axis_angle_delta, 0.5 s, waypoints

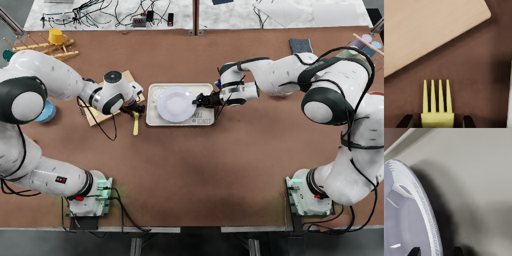R 428 8 43, 14 77 -62, -11 -61 -79, 32. L 378 343 17, 0 0 -100, 0 -100 0, 46. Camera -97 20 1040, 36 1 -93, 0 -100 -1

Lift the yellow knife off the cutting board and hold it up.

right position: -0.4 -2.1 1.9; rotation: 0.92 0.24 -0.30 0.2; gripper: 3.2
left position: 0.1 1.0 3.1; rotation: 0.64 -0.65 -0.42 0.4; gripper: 4.6
